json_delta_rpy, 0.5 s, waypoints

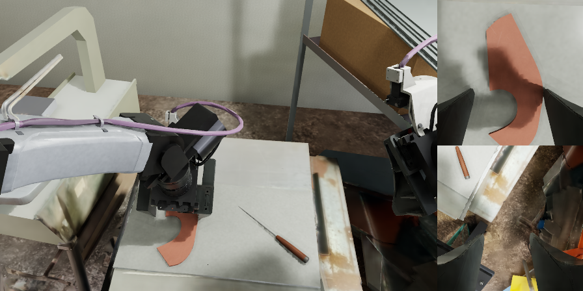R 265 -280 238, 43 30 -85, 58 -82 0, 52. L 329 73 60, 45 8 -89, 8 -100 -5, 80. Camera -102 -62 666, 71 9 -70, 13 -99 0

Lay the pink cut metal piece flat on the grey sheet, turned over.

{"right": {"position": {"x": 0.3, "y": -0.1, "z": -0.9}, "rotation": {"roll": 0.0, "pitch": 0.2, "yaw": 0.0}, "grip": 0.61}, "left": {"position": {"x": -3.5, "y": 33.8, "z": 72.3}, "rotation": {"roll": -1.9, "pitch": -2.3, "yaw": -0.1}}}
